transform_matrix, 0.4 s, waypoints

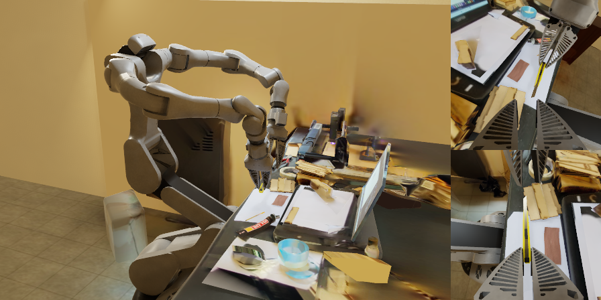R 525 -67 69, -2 41 -91, 100 3 -1, 15. L 525 90 99, 9 -61 -79, -89 -40 21, 36. Camera 958 -1669 818, -32 88 -34, 94 34 0
right matrix: -0.020 1.000 -0.020 0.525 0.910 0.027 0.414 -0.067 0.414 -0.010 -0.910 0.069; gripper: 0.015
left matrix: 0.445 -0.891 0.091 0.525 -0.685 -0.404 -0.606 0.090 0.577 0.208 -0.790 0.099; gripper: 0.036

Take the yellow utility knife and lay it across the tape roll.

right matrix: -0.045 0.998 -0.033 0.526 0.907 0.055 0.417 -0.061 0.418 -0.011 -0.908 0.068; gripper: 0.000
left matrix: 0.107 -0.993 0.054 0.521 -0.808 -0.119 -0.577 0.036 0.579 0.018 -0.815 0.104; gripper: 0.039
